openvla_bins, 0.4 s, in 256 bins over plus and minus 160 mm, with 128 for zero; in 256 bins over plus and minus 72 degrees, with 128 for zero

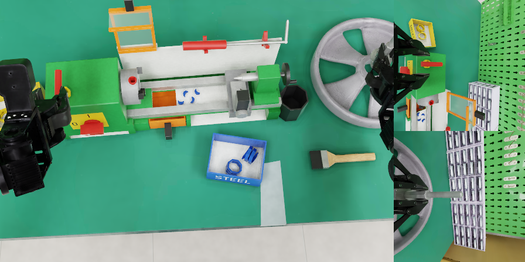R 433 -182 1093, 12 -81 57, 99 12 -4, 19. L -267 -65 881, -6 -51 86, 100 -8 2, 35. Camera 1089, 0 -35 -94

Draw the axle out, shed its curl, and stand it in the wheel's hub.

128 132 139 128 128 128 0 128 128 128 128 128 128 89
